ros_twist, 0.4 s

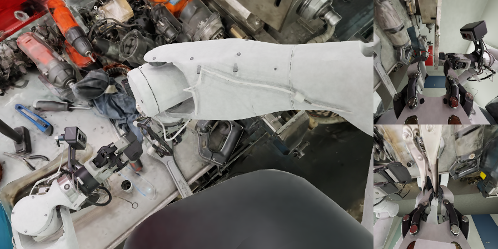R 387 -50 234, 0 3 -100, 11 -99 -3, 11. L 409 32 226, 32 -95 1, 3 2 100, 41. Camera 164 7 941, 31 -13 -94, -40 -92 0

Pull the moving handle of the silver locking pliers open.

right_twist: {linear: {x: 0.000, y: -0.001, z: -0.001}, angular: {x: -0.01, y: 0.00, z: -0.01}}
right_gripper: {position: 0.000}
left_twist: {linear: {x: 0.023, y: -0.065, z: 0.002}, angular: {x: 0.02, y: -0.10, z: 0.01}}
left_gripper: {position: 0.040}
